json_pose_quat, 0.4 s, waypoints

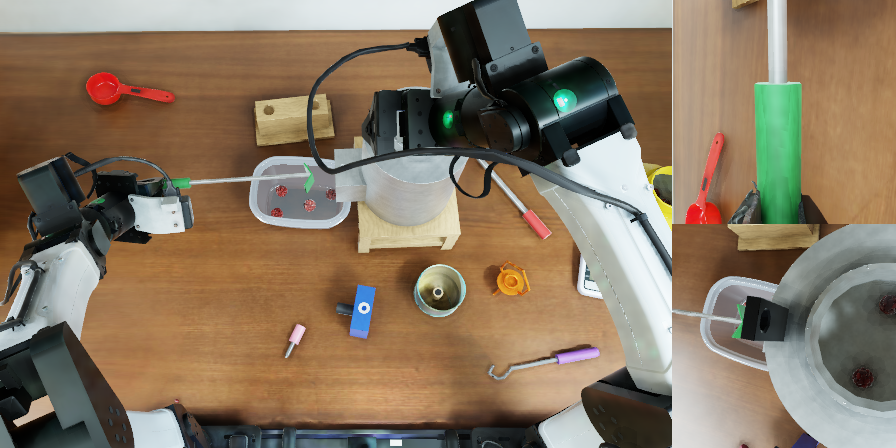R 357 -44 326, 38 38 -84, 20 -92 -32, 94. L 376 317 122, 70 -28 -66, -70 -8 -71, 15. Camera 30 33 898, 35 1 -94, 1 -100 -1
{"right": {"position": [0.357, -0.044, 0.326], "rotation": [0.184, -0.958, -0.063, -0.212], "gripper": 0.094}, "left": {"position": [0.376, 0.317, 0.122], "rotation": [0.169, -0.630, 0.657, -0.376], "gripper": 0.015}}

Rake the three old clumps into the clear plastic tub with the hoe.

{"right": {"position": [0.358, -0.044, 0.323], "rotation": [0.177, -0.959, -0.062, -0.212], "gripper": 0.095}, "left": {"position": [0.375, 0.318, 0.118], "rotation": [0.167, -0.638, 0.654, -0.371], "gripper": 0.000}}
